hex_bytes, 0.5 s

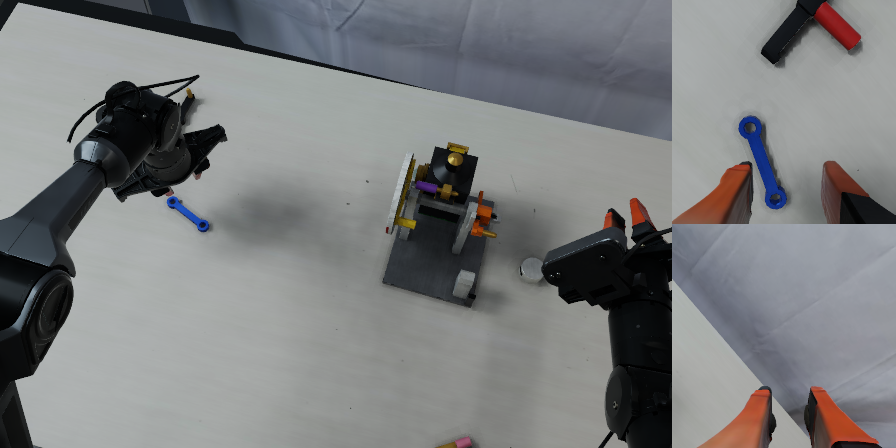R 318 635 306, 19 27 94, 67 -74 8, 20. L -225 813 454, -5 98 20, 83 -7 55, 37. Camera 895, 0 91 42, 100 0 0

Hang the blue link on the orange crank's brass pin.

800800800800800800CC783978287586B80A7B8A04
